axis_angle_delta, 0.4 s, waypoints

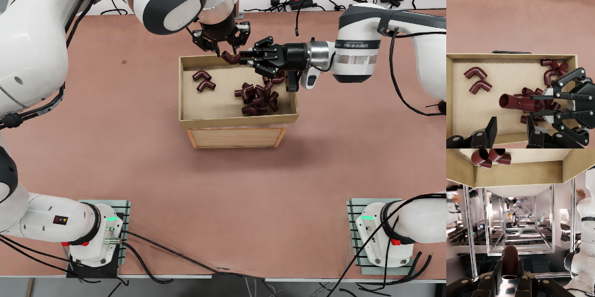R 431 -13 407, 0 100 1, -100 0 6, 22. L 414 36 460, 16 -14 -98, 4 -99 15, 41. Camera -55 34 1047, 32 2 -95, -1 -100 -2

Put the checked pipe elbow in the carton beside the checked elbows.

right position: -0.5 0.0 -0.2; rotation: -0.03 -1.00 -0.02 11.8; gripper: 0.0
left position: -0.4 0.8 0.6; rotation: 0.27 -0.27 -0.93 44.8; gripper: 4.1
